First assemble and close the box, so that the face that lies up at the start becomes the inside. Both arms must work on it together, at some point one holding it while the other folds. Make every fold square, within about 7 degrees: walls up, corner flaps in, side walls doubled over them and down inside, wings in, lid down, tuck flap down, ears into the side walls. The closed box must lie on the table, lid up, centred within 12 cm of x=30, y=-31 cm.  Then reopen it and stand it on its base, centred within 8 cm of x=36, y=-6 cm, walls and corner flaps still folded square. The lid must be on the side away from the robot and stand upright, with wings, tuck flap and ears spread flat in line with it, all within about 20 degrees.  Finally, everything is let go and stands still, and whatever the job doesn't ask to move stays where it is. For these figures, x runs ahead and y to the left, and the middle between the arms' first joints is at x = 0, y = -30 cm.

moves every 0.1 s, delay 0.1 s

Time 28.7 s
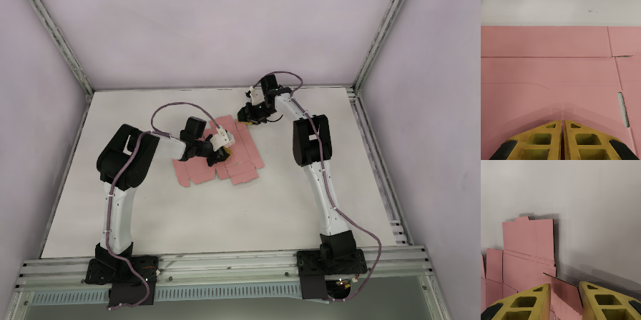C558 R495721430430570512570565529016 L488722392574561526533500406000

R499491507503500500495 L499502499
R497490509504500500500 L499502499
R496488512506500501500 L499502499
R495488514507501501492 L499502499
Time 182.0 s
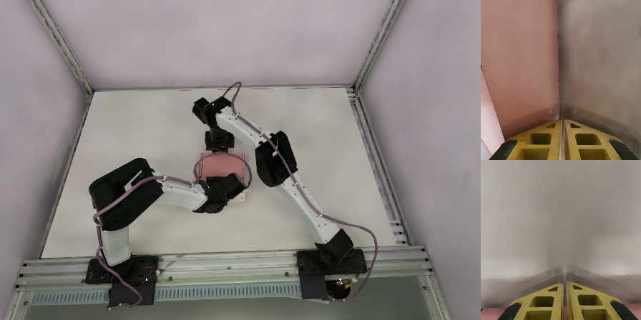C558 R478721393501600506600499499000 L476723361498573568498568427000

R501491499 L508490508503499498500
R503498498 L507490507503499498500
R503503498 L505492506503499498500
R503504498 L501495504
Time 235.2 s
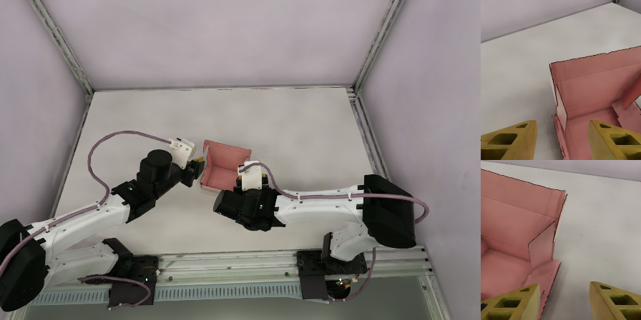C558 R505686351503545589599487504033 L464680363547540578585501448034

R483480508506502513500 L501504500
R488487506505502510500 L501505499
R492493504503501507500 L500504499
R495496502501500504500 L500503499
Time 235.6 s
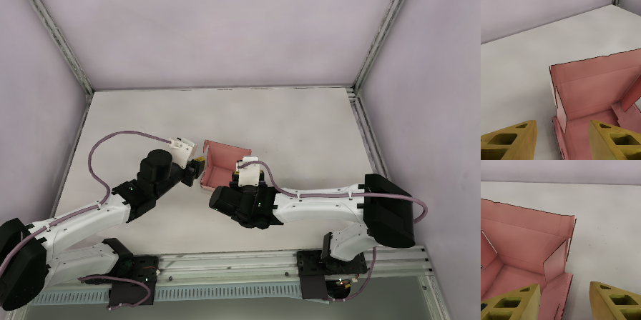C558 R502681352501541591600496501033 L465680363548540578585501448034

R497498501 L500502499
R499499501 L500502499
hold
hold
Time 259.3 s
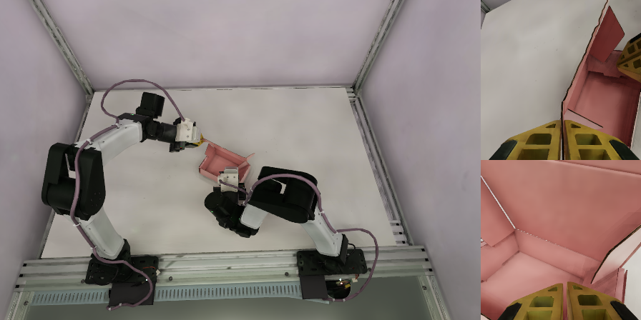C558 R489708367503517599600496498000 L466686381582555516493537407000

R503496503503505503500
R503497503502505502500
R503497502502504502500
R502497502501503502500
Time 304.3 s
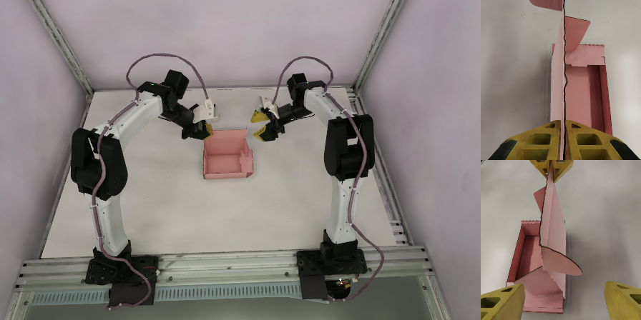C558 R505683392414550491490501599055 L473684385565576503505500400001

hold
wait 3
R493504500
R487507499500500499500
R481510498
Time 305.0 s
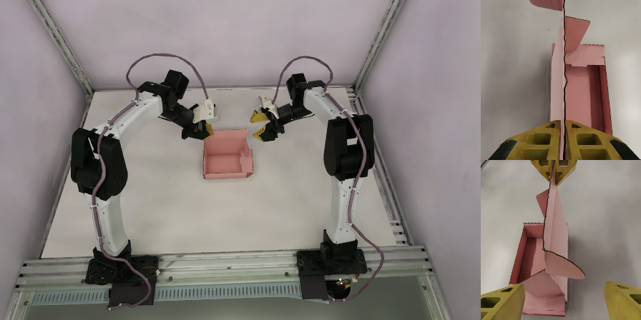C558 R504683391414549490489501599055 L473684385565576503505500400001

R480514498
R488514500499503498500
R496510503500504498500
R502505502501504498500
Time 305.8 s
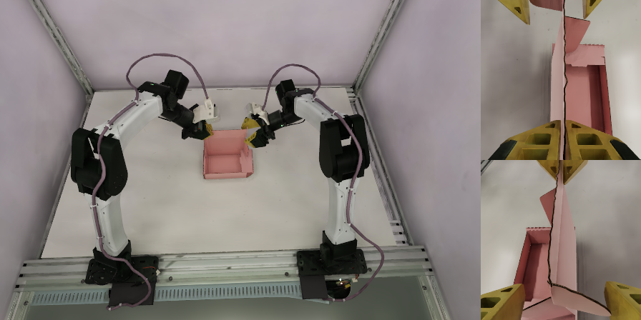C558 R498688388414549487488505599055 L473684385565576503505500400001

R503491498505502499500
R506490499505502499500
R508490499505502499500
R511491498505502499500
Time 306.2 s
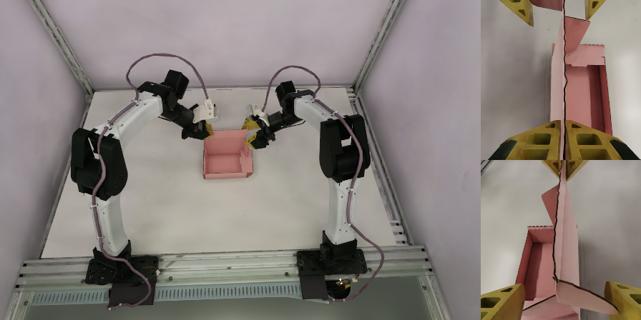C558 R498689388414549487488505599055 L473684385565576503505500400001

R513491496505502499500
R514491494504502499500
R516491494504502499500
R516491493504502499500
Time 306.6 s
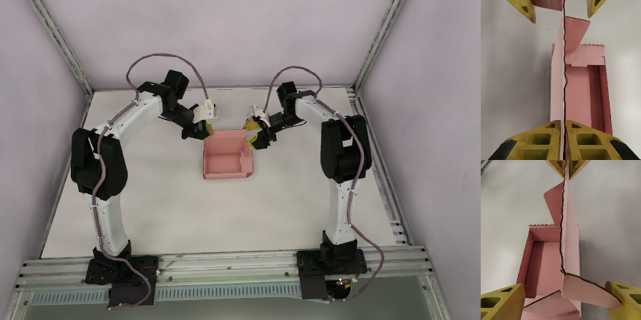C558 R499689387414549487488504599055 L473684385565576503505500400001

R515492491503502499500
R514492489503502499500
R513492489503501499500
R511492491502501499500
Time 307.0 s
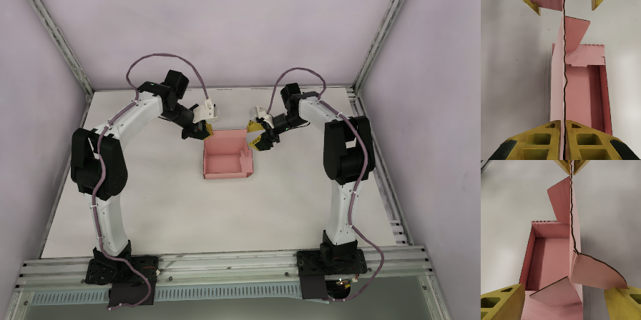C558 R502689386414549488488503599055 L473684385565576503505500400001

R509492494502502499500
R508492495
R508492495
R508491496502502499500
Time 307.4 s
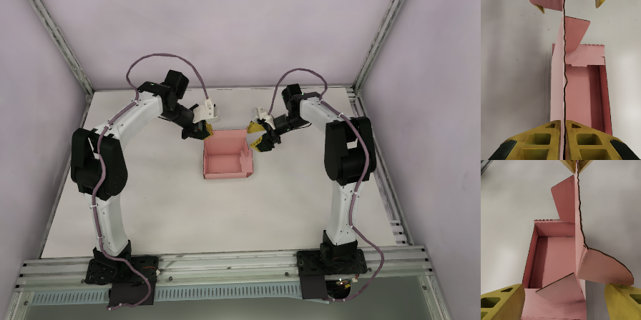C558 R502689385414549488488503599055 L473684385565576503505500400001

R508492496502502499500
R507493498502502499500
R504497499
R502502499
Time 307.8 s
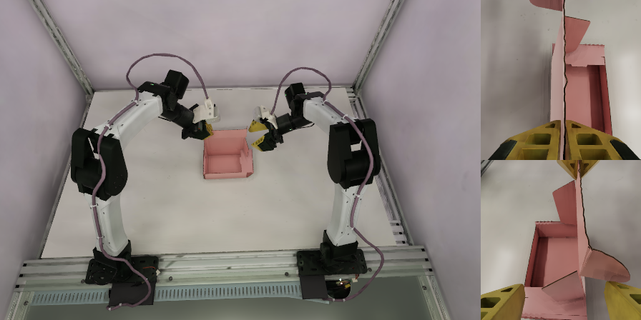C558 R504686384413549490489501599055 L473684385565576503505500400001

R501504500
R501503501
hold
hold
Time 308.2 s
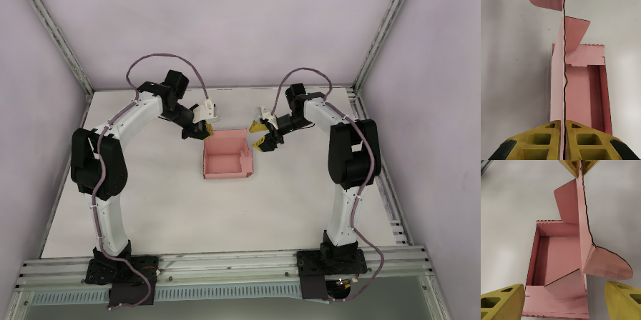C558 R504686384414550490490502599055 L473684385565576503505500400001

hold
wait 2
R500498510
R501496519
R495496523
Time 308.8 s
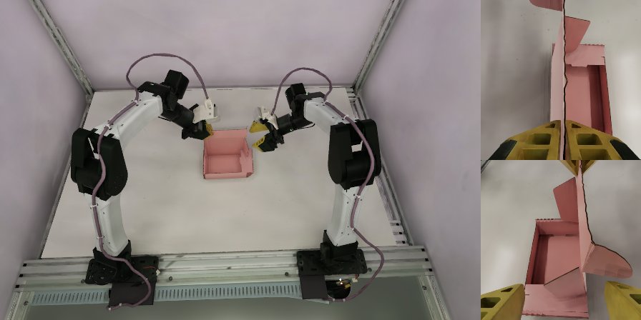C558 R504686384414550491490501599055 L473684385565576503505500400001

R489502522
R483511510496499499500
R481514504495499499500
R478513501497499500500
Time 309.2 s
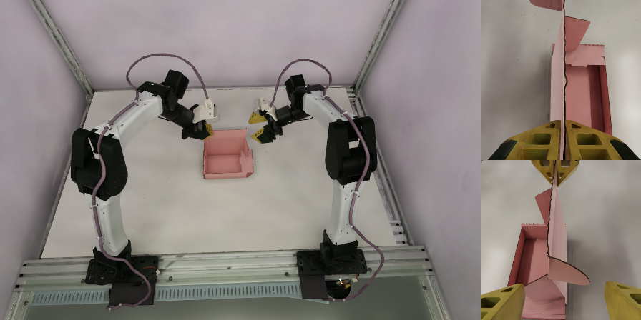C558 R503684390414550493491499600055 L473684385565576503505500400001

R481512503
R487512504
R493513503
R495513499497500499500
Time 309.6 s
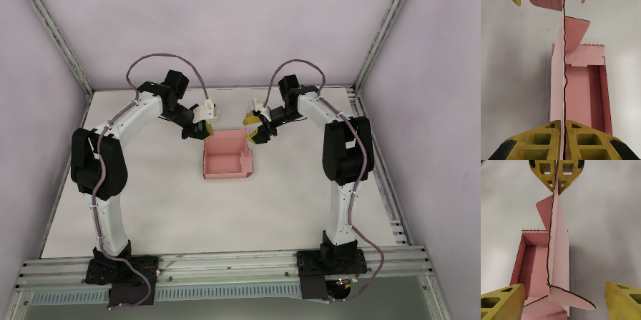C558 R499684390414550492490499600055 L473684385565576503505500400001

R495513495496499499500
R495513493496499499500
R495511492496499500500
R495509490497499500500
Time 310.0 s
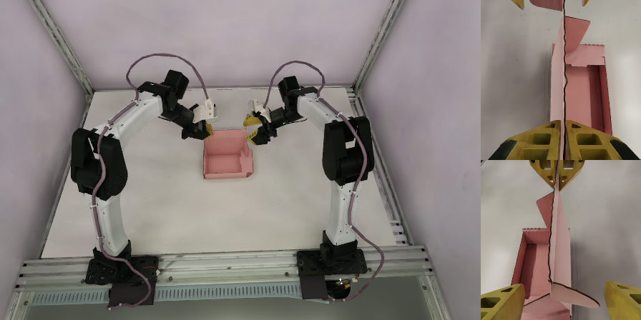C558 R499685389414550491491502600055 L473684385565576503505500400001

R495505491
R494501494
R494497497
R494495498
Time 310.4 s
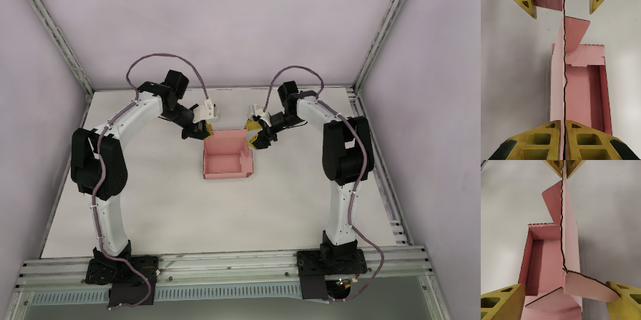C558 R500688387414551489491506599055 L473684385565576503505500400001

R494496498
R494496498
R494496498
R496497498
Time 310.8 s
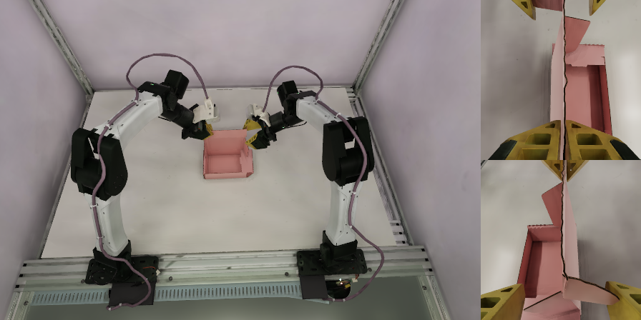C558 R499688387414550490491504599055 L473684385565576503505500400001

R498498498
R499498498
R499498499
R499498499
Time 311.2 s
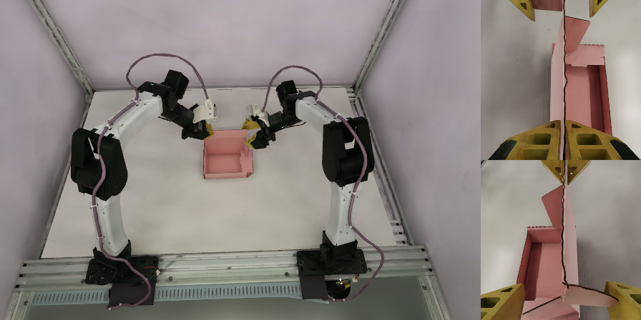C558 R498687387414550490490503599055 L473684385565576503505500400001

R499498499
R499498499
R499498499
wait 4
R501499498
R502499498
R504499497
R506499497
R508500496
R509500496
R510501495
R510501494 L499501501
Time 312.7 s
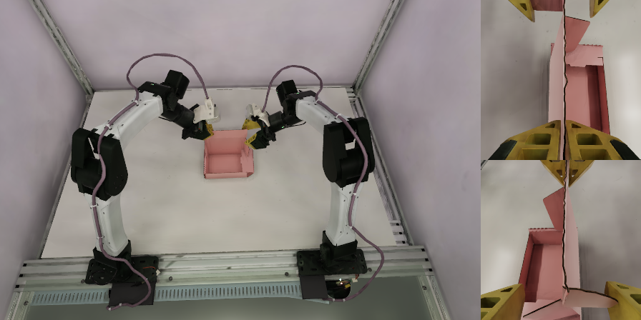C558 R498687386414550490490502599055 L474684385566575503505499400001

R510501495 L498501502
R508502495 L498501502
R507502495 L498501502
R506503495 L498501502
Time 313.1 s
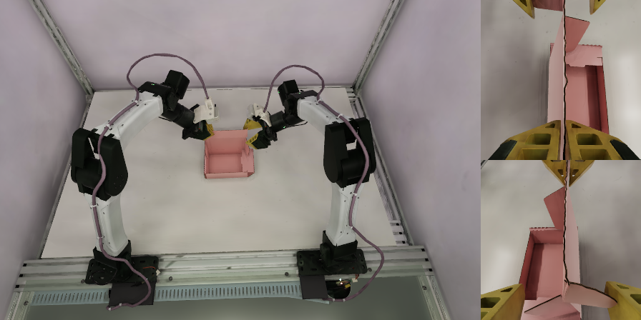C558 R499686386414551490490502599055 L474684385566575503505499400001

R506503495 L498501502
R505502496497499501500 L498501502
R503502497497499501500 L498501502
R500502497 L499500503
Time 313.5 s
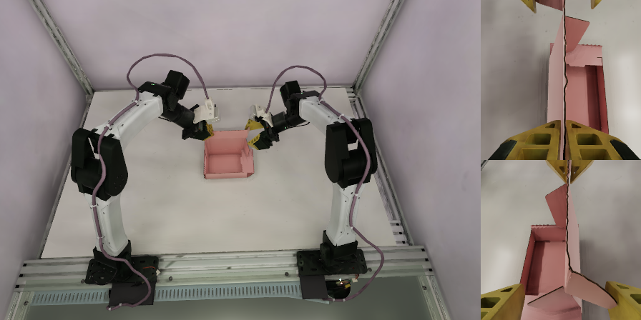C558 R501686385414550490490502599055 L474684384566576502505499400001

R499502500 L499500502
R500504504 L501498501
R500504505 L502498500
R500504505 L503498499
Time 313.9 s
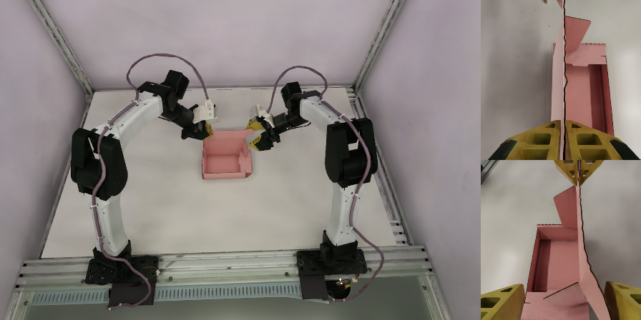C558 R501686384413549488489505599055 L473684385564577504506500400001

R500504505 L503498499
R500504505 L503498499
R500504505 L503498499
R500504505 L503498499
R500504505 L502498499
R500504505 L502498499
R500503504 L502499499
R500501503
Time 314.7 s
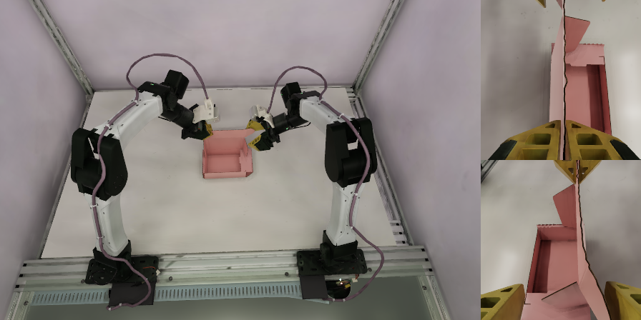C558 R501687384413549488489505599055 L473684385565576503506500400001

R500500502
hold
hold
hold
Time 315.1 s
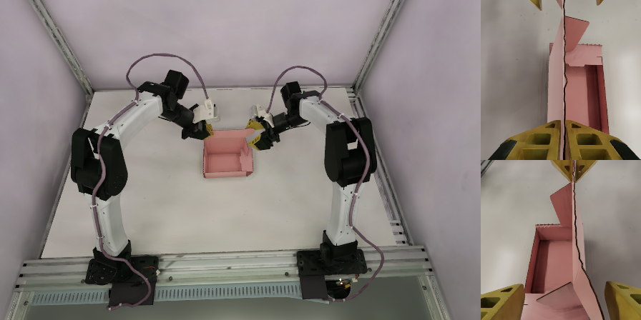C558 R501687385414549489489504599055 L473684385565576503505500400001

hold
R502498501500502500495
R505496503501504500495
R507494504501506500491
R508493502501507500493
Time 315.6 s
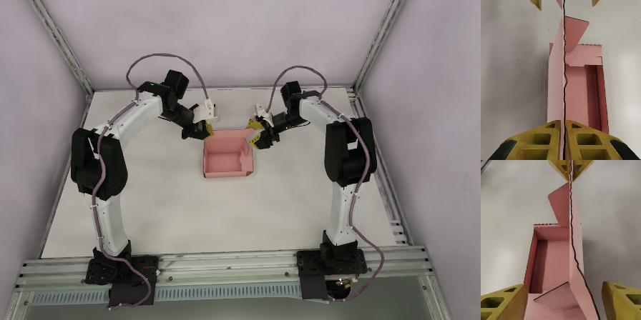C558 R501687386414550490490503599049 L473684385565576503505500400001

R508493499501506500487
R507490498501505500490
R505488497502503501500
R504490496
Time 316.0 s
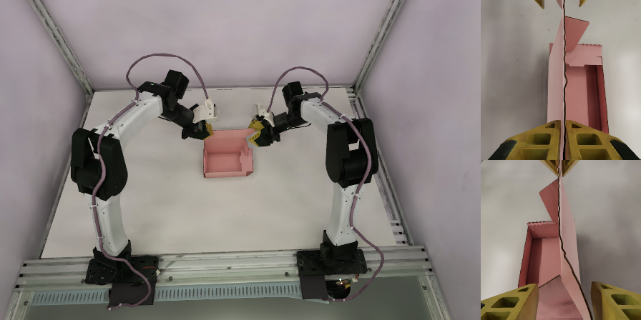C558 R502687388414550493495504600035 L473684385565576503505500400001

R504491494
R504491494
R504491496501501500491
R502494498501501500491
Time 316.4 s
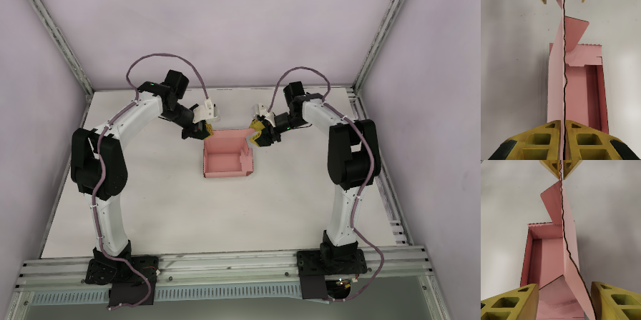C558 R503686387413550495496503600033 L473684385565576503505500400001

R501499498
R500502498
hold
hold
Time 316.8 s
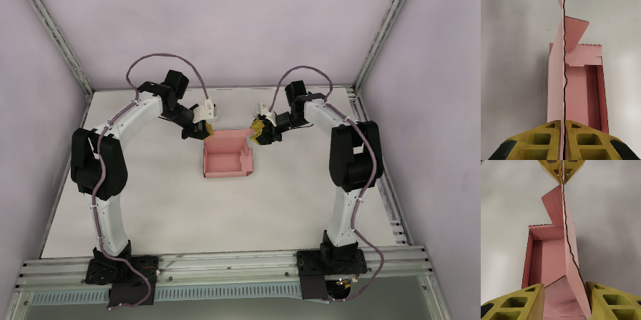C558 R503685386413550496497502600026 L473684385565576503505500400001

R500501500500499500491
R500501500500499500491
hold
hold
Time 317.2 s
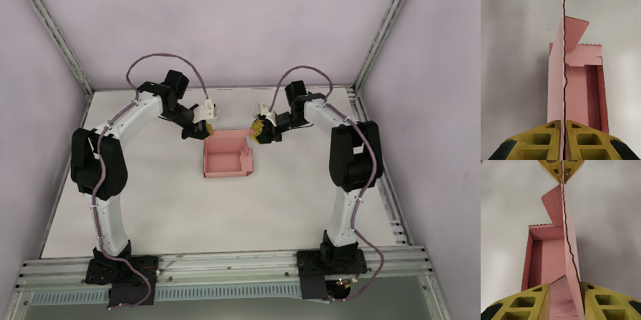C558 R503685386413550496497502600018 L473684385565576503505500400001

hold
hold
R500500501501500500491
R500500501500500500491
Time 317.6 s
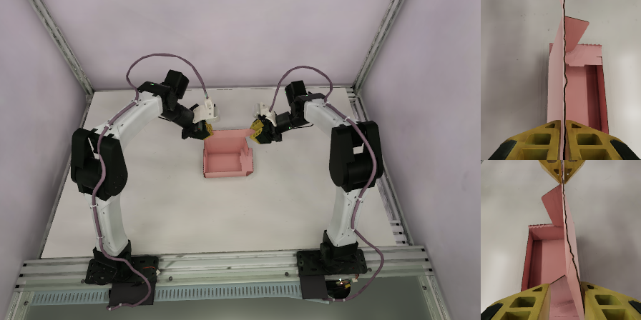C558 R503685386413550496496502600015 L473684385565576503505500400001

hold
hold
hold
hold
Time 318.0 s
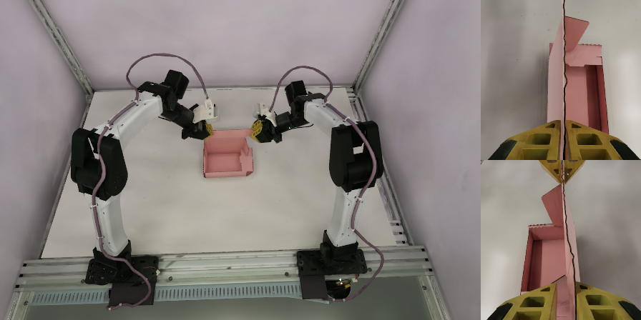C558 R503685386413550496496502600008 L473684385565576503505500400001

R500500501500500500491
R500500501500500500491
hold
hold
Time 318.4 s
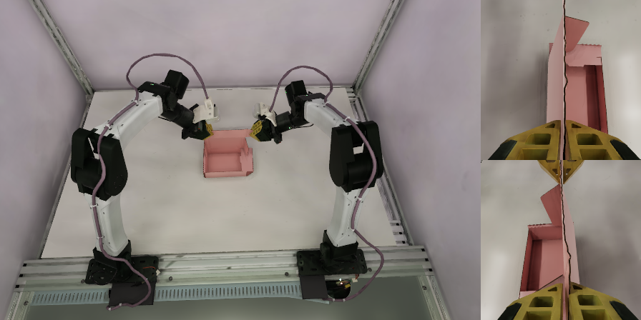C558 R503685387413550496496502600000 L473684385565576503505500400001

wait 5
R499501499499500501514
R499501499500500501510
R499501499500500501506
hold
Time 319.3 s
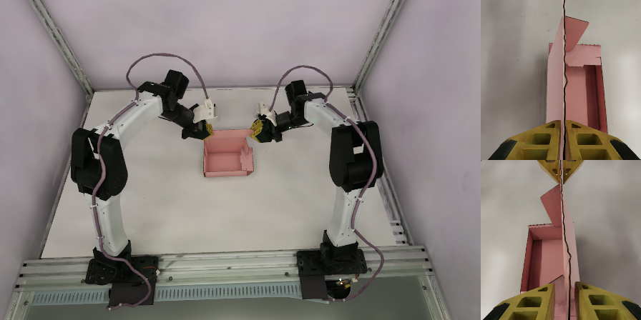C558 R503685387413550496497501600011 L473684385566575503505500400001

hold
hold
hold
R500501499499500500510
R500501499499500500510
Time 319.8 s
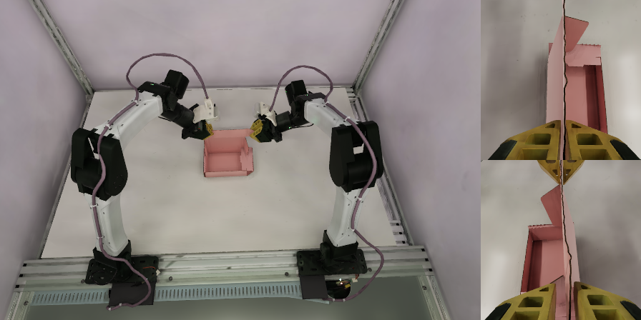C558 R503685387413550496496501600012 L473684385566575503505500400001

R500502499499500500505
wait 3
R500502499
hold
R508497499
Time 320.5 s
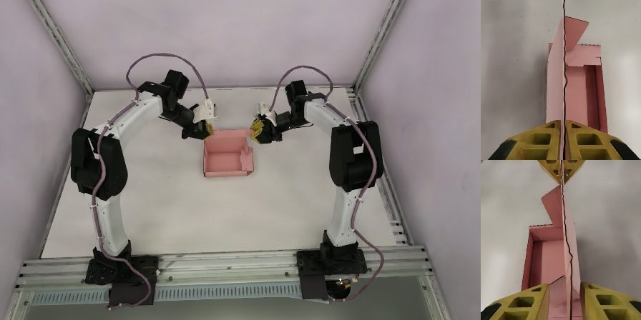C558 R503685387413549496496502600019 L473684385566575503505500400001

R515492500
R522487501
R526483501
R521491495504506501509
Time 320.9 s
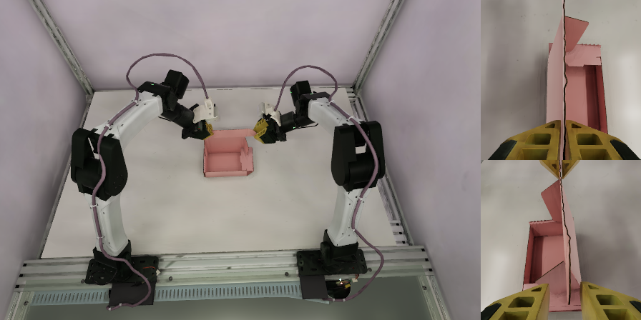C558 R508684387413550497498503600019 L473684385565576503505500400001

R515505487506512502509
R507515482509518502514
R500508495516522502510
R495501512521524502514
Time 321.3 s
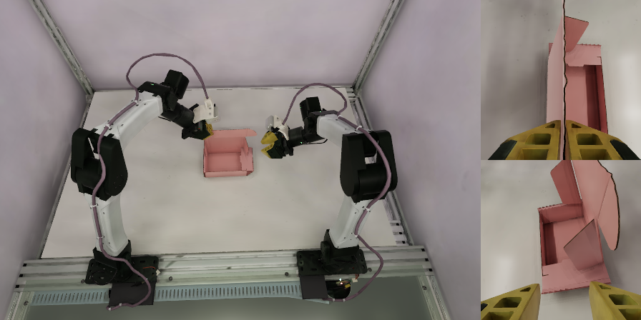C558 R513692377413549504509508599035 L473684385565576503505500400001

R492498522521523501509
R490493525520521501505
R494485528518516501500
R497481526517515501509
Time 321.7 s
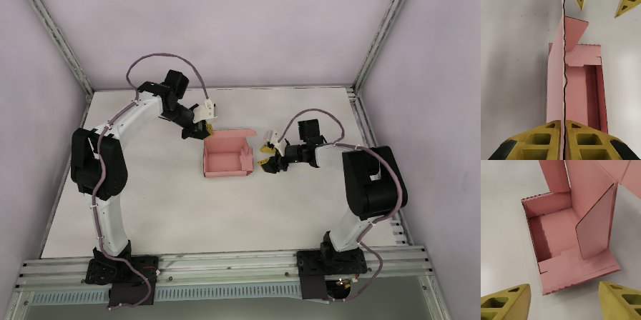C558 R511700375415548523526500597046 L473684385565576503505500400001

R498481523516514501509
R497486517514513500505
R496487515513512500500
R497485517514512501500
